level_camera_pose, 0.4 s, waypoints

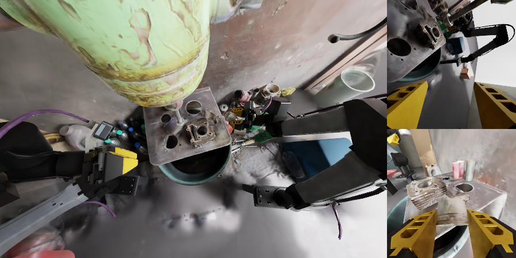R 170 480 251, -96 19 21, 23 4 97, 47. L -178 306 37, 87 48 15, 50 -81 -30, 78. Camera 551, -3 93 37, 100 3 0
R543620313404519521523504597047 L455576259587548515550419470078

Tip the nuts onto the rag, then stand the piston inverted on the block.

R543622316404519520521500598030 L456576259587548514550419470078
